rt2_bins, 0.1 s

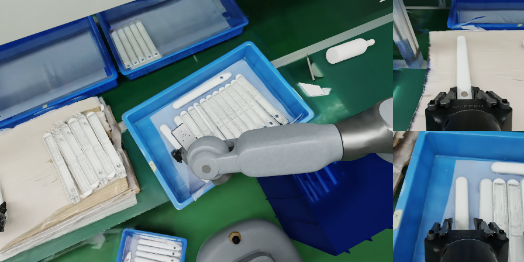R 560 87 33, 42 13 -90, 29 -96 -1, 44. L 601 670 73, 76 6 -65, 8 -100 0, 27. Camera 364 103 760, 29 -12 -95, -41 -91 -1

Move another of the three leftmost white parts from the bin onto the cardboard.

0 128 128 127 128 128 128 145 128 128 128 128 128 128 255
